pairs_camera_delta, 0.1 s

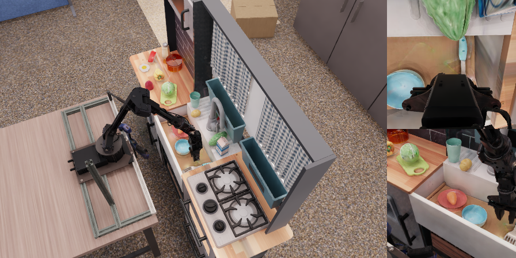R 4 114 1408, 10 71 70, 36 63 -69, 22. Camera 1214, -1 -55 -84

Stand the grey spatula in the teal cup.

position x=+4 y=+5 z=+3 rotation rx=-3.2 ry=+0.6 rz=-1.0 grip=-1
